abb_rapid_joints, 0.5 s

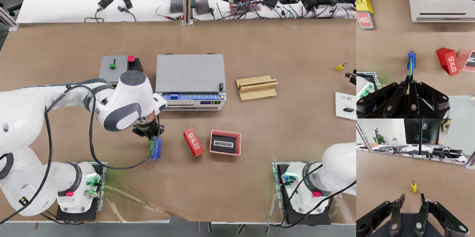R joints -28 41 -24 -111 96 115 -142, 538 -904 51, 77 32 -55, 38 -93 -1, 49. L joints -45 -11 -14 -148 -20 128 -45, 159 167 178, -25 1 -97, -3 -100 -1, 4. Camera -14 35 938, 32 2 -95, 0 -100 -2
T_ROB_R: MoveAbsJ [-28.3,40.6,-23.8,-110.7,95.6,115.0,-142.3], vmax, fine, tool0;
T_ROB_R: g_MoveTo 49.4;
T_ROB_L: MoveAbsJ [-45.4,-11.3,-13.8,-147.8,-20.4,128.0,-44.6], vmax, fine, tool0;
T_ROB_L: g_MoveTo 3.8;

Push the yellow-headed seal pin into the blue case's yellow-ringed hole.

T_ROB_R: MoveAbsJ [-28.3,40.6,-23.8,-110.7,95.7,115.0,-142.3], vmax, fine, tool0;
T_ROB_R: g_MoveTo 49.8;
T_ROB_L: MoveAbsJ [-45.5,-7.6,-14.1,-148.5,-20.6,131.9,-43.9], vmax, fine, tool0;
T_ROB_L: g_MoveTo 0.0;
